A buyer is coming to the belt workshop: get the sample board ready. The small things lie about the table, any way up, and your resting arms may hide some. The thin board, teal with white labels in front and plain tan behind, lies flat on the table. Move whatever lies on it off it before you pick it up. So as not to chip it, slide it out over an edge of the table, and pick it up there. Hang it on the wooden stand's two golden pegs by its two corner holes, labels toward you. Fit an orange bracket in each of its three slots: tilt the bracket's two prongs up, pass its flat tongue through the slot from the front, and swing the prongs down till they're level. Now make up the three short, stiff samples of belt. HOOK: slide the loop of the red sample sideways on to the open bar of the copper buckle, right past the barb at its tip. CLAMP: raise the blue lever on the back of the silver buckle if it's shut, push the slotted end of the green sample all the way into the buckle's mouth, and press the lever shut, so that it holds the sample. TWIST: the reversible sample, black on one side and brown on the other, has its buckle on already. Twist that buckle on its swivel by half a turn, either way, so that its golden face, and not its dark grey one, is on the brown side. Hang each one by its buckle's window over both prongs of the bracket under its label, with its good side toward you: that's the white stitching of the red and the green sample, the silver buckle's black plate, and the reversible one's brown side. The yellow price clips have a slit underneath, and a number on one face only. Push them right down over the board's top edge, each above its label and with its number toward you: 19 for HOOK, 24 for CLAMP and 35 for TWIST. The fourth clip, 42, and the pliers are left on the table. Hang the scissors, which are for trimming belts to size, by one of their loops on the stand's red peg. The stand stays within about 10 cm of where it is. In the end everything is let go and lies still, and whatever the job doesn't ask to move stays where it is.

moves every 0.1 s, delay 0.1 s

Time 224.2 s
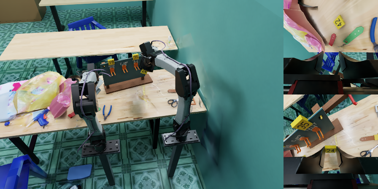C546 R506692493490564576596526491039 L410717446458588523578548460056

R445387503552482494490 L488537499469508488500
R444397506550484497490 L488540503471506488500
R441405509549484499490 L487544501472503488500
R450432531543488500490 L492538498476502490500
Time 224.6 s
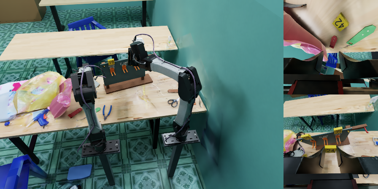C546 R487672491473533591596513524039 L403726452464593505579534449056

R459458552538492500490 L497530496481502491500
R470486555527497500490 L505520489485502492500
R479497548520499502490 L507515485487502492500
R487478528518499506490 L508515481487502492500
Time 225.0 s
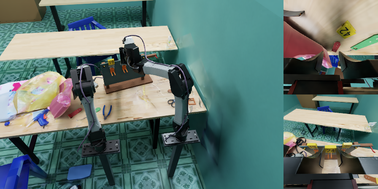C546 R476674503467515593594500533039 L399731456466594498580528447056

R490460515517498509490 L508516481487502492500
R491453508516498510490 L508516481487502493500
R492455506515498510490 L508516482488502493500
R493465506513498508490 L508513483489501494500
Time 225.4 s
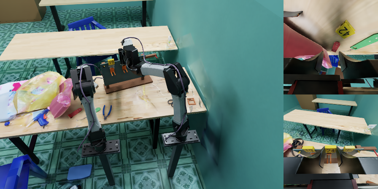C546 R474675507467510594594498533039 L399732455468594495580525446056

R493474505511498507490 L506508486492501495500
R493479505510498506490 L504503490495500497500
R493481505509498505490 L502501494497500499500
R493477505509498506490 L501501497
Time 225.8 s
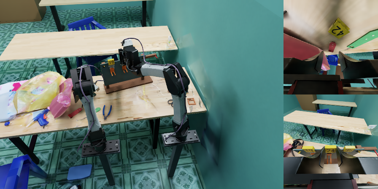C546 R474676506467510594594498534039 L401734452472595489581517443056

R492474506510498506490
R492473506510498506490
R492473506510498506490
R492473506510498506490
R493473506510499506490
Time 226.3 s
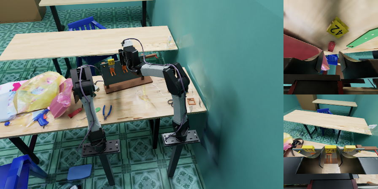C546 R474676506466510594594498534039 L401735451473595488581516443056

R494474506509499506490
R495476505508499506490
R496477504507499505490
R497479503506500505490
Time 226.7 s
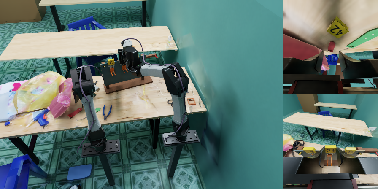C546 R473674507465505594594498535039 L401735451473595488581516443056

R499484502504500504490
R500492501
hold
hold
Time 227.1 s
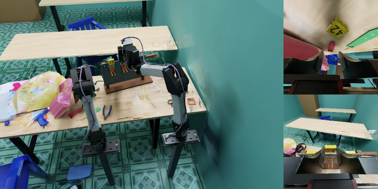C546 R472670508465499594594501535039 L401735451473595488581516443056

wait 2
R500502499
R500504499500501501490
R499508499
R499513498499501500490
R499518498
R500523497497501498490
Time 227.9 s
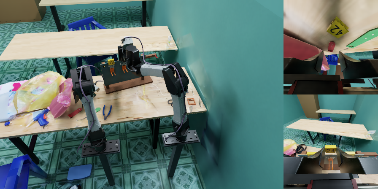C546 R472668508465497594594501535039 L401735451473595488581516443056

R500523497497501498490
R500521497497501498490
R500518497497501498490
R500517497497501498490
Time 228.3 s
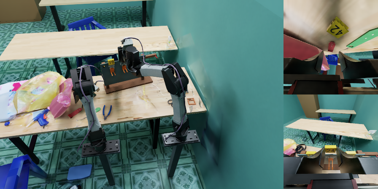C546 R472670508465498594594501535039 L401735451473595488581516443056

R500517497497501498490
R500515497498501498490
R501510499
R501504499
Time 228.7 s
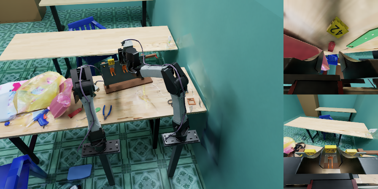C546 R472674508465500594594500535039 L401735451473595488581516443056

hold
R500498499
hold
hold
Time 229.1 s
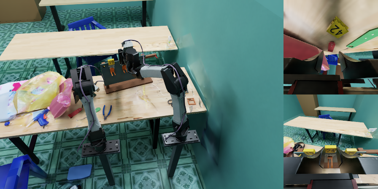C546 R473675508466500594594500534039 L401735451473595487581516443056

hold
hold
R499499499
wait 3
R499500499
R499502500
R499505500
R499508500
R499507500
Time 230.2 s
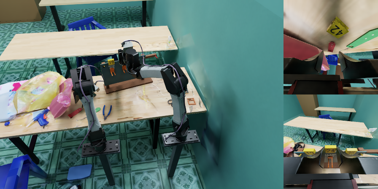C546 R473675508466500594594500534039 L401735451472595488581516443056

R499505501
R499503501
R500504501
R500504501
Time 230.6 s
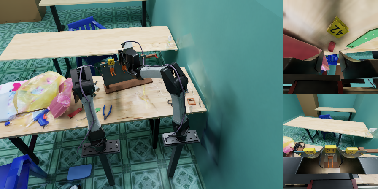C546 R473676507465500594594500535039 L401735451472595488581516443056

R500504501
R499503502
R500503501
R500502501
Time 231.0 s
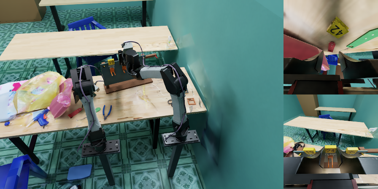C546 R472676508465500594594500535039 L401735451472595488581516443056

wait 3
R500500500
R500501500501500501490
R501505500
R501509500
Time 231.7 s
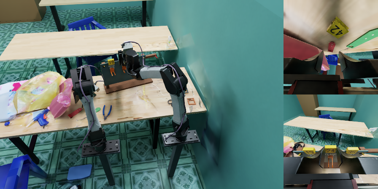C546 R472677508465500594594500535039 L401735451473595488581516443056

R501511500499500500490
R501513500
R501512500498500498490
R501510500
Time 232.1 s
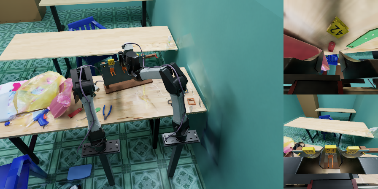C546 R473678507465498594594501535039 L401735451473595488581516443056

R500507500
R500506500
R500505500
R501505500
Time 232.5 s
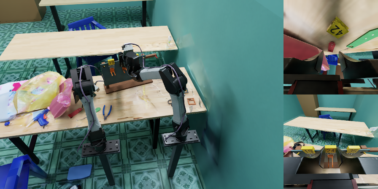C546 R473679507465499594594501535039 L401735451473595488581516443056

R501504500
R501503500
R501504500
R500503500
R500503500
hold
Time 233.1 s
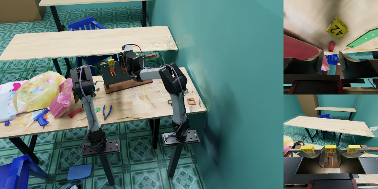C546 R473680507465500594594500535039 L401735451473595488581516443056

hold
hold
R500501500499500500514
R501501500499500500507
R501503500498500499516
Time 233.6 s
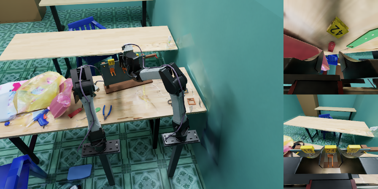C546 R473680507465500594594500535045 L401735451473595488581516443056

R501506500497501498508
R503491497498501498506
R505475495
R506472482499500499500
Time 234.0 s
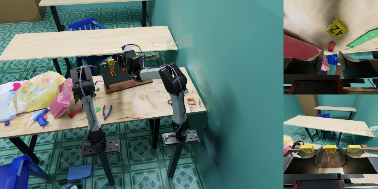C546 R473680507466501594594500534057 L401735451473595488581516443056

R506469468499499499500
R504473469499498499500
R503479477499498499500
R522489489497501496500
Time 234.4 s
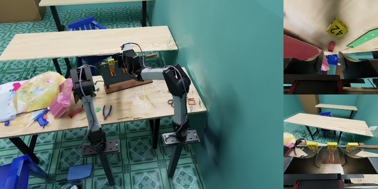C546 R473677501464504593593499536057 L401735451473595488581516443056

R540496493495503493500
R558493483494502492500
R571485476494502493500
R574490467492501492500
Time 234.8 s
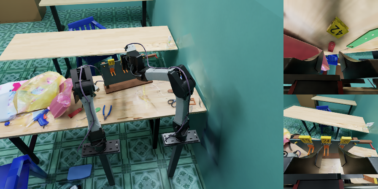C546 R484680499468513594594494533057 L401735451473595488581516443056

R571500463490500490500
R570517469485502488500
R570530476482503487500
R567538485480504486504
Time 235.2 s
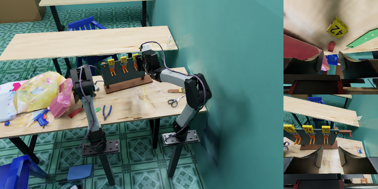C546 R508680491475524594595489528057 L401735451473595488581516443056

R563542488478504486500
R558543495476504486507
R555544500475504487500
R557547499472505489506
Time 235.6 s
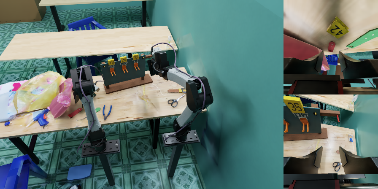C546 R530694491489546588596481522063 L401735451473595488581516443056

R558545496471506492500
R560540487471506495506
R559537481471506498500
R556535473470506501506
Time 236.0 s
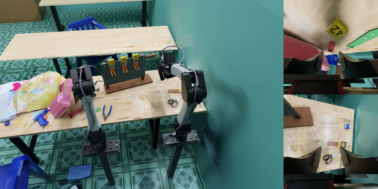C546 R551711492505571570596477516070 L401735451473595488581516443056

R553533467470507504500
R549530460470507507506
R545528455470508510500
R543523453472509511506
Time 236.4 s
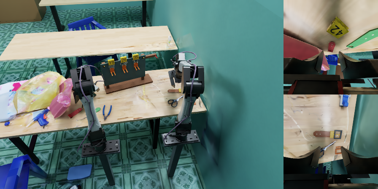C546 R571724484511589545598483509077 L401735451473595488581516443056

R543520452473510512500
R534516459479509510500
R526513467484507508500
R510504478490503506500
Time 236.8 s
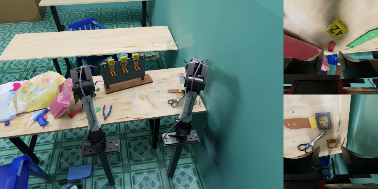C546 R588733473510597521600491497081 L401735451473595488581516443056

R501497487494500505500
R497493493497499504500
R497492495498499504500
R497492495498499504500
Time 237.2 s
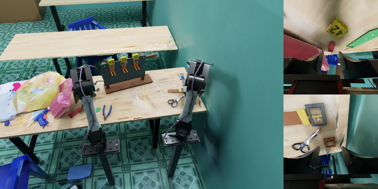C546 R590736470509598516600492496081 L401735451473595488581516443056

R497492495498499504500
R497494495498499503500
R497496494498500503500
R497498495
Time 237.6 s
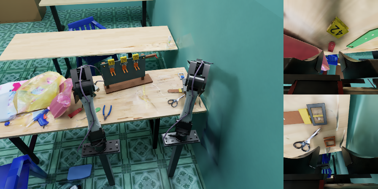C546 R590734470506599516600494496081 L401735451473595488581516443056

R499498497
R500498500
R501498501
R501498502
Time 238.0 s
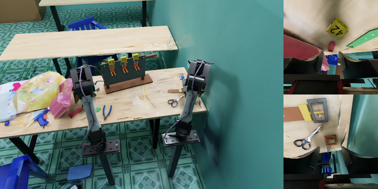C546 R589734469504599514600496496081 L401735451473595488581516443056

R501499501
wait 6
R502507499498496500500 L497507498497503498500
R504514497495493500500 L493514496493506497500
R503525493491491502500 L491523492489508495500
R502536489488491504500 L488529488487508494500
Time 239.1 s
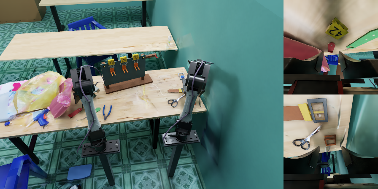C546 R589735468504599513600496500081 L401737450474595485580513441056

R500535489488493504500 L489523490489507495500
R499528491490494503500 L492516493492506496500
R499518495494496502500 L496507498496504497500
R499513497496497501500 L497502500499503498500
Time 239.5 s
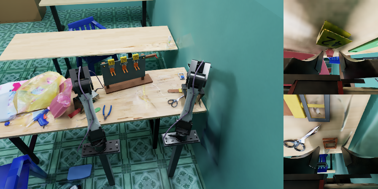C546 R590742466501600504600499506081 L398745446477594475577502437056

R499510498497498501500 L497501501
R499509498497499501500 L497501501
R499509498497499501500 L498500501
R499509498497499501500 L498500501
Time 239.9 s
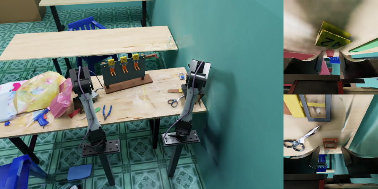C546 R590743465501600503600499507081 L398745446477594475576501436056

R499508499
R499505500
hold
hold
